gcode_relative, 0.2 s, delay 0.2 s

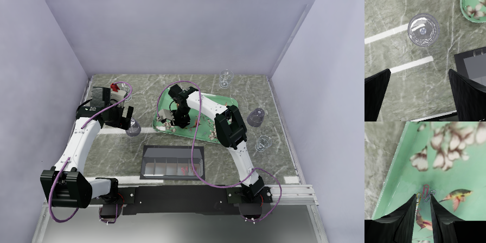R 349 -3 32, -11 31 -95, 96 28 -2, 19. L 290 276 168, 54 -16 -83, -29 -96 -1, 86. Camera -178 6 948, 52 -1 -86, -1 -100 1

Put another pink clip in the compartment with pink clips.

T1 G91 G1 X-0.9 Y0.7 Z-0.5 A0.1 B-0.1 C0.2 S19.4
